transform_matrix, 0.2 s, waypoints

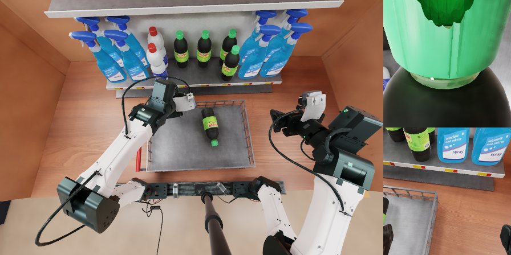R 269 -291 313, 81 12 -58, 15 -99 0, 93. L 372 95 207, 61 -22 -76, -79 -20 -58, 64. Camera 64 27 792, 30 1 -95, -2 -100 -1
right matrix: 0.573 0.149 0.806 0.269 0.083 -0.989 0.123 -0.291 0.815 -0.003 -0.579 0.313; gripper: 0.093
left matrix: 0.027 -0.789 0.614 0.372 -0.956 -0.200 -0.216 0.095 0.293 -0.581 -0.760 0.207; gripper: 0.064

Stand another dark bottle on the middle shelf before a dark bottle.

right matrix: 0.578 0.146 0.803 0.269 0.082 -0.989 0.121 -0.291 0.812 -0.004 -0.584 0.314
left matrix: 0.206 -0.663 0.720 0.421 -0.795 -0.542 -0.271 0.079 0.570 -0.517 -0.639 0.223; gripper: 0.023
